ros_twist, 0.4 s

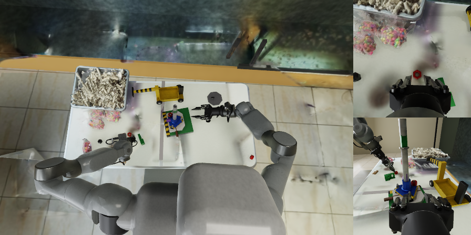R 519 -46 136, 3 90 -43, 100 -3 -1, 44. L 381 345 29, 49 13 -86, 25 -97 0, 37. Camera 70 47 1388, 32 0 -95, 5 -100 1

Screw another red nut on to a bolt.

right_twist: {linear: {x: 0.000, y: 0.000, z: 0.000}, angular: {x: 0.00, y: 0.00, z: 0.00}}
right_gripper: {position: 0.045}
left_twist: {linear: {x: 0.009, y: 0.003, z: -0.020}, angular: {x: 0.00, y: 0.00, z: 0.00}}
left_gripper: {position: 0.037}
